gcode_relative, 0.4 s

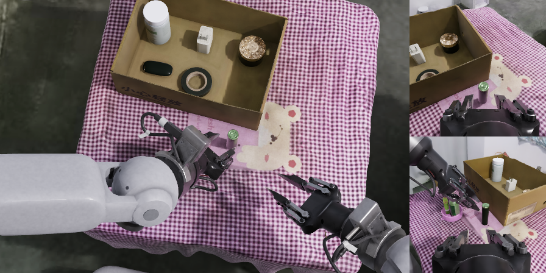R 392 -115 117, 41 71 -57, 86 -50 0, 31. L 458 -8 81, 55 -32 -77, -50 -86 0, 38. Camera 125 -39 1172, 30 6 -95, 20 -98 0

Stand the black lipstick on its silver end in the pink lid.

T1 G91 G1 X0.0 Y0.0 Z0.0 A0.0 B0.0 C0.0 S32.5
T2 G91 G1 X17.9 Y-10.1 Z-23.2 A0.0 B0.0 C0.0 S38.9
